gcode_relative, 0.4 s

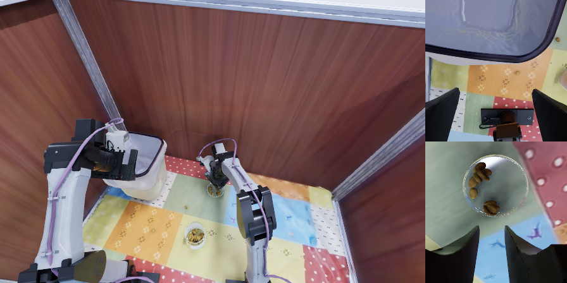R 391 -81 67, 15 20 -97, 77 -64 -2, 29. L 273 270 312, 49 -1 -87, -2 -100 0, 87. Camera -45 -56 871, 67 2 -74, 7 -100 3

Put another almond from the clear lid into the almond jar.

T1 G91 G1 X0.1 Y-0.1 Z0.3 A0.0 B0.0 C0.0 S30.3
